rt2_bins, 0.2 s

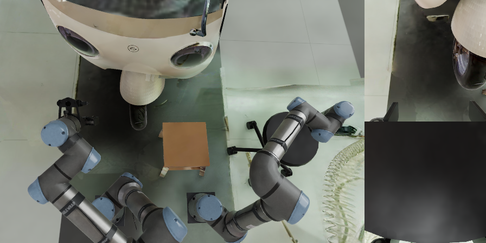R 390 -829 390, 6 -15 -99, 91 41 0, 87. L 374 312 566, 48 0 -88, 1 -100 1, 88. Camera 7 6 1596, 32 -11 -94, -3 -99 10

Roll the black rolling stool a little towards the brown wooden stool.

0 128 128 128 128 128 128 1 128 128 128 128 128 128 0
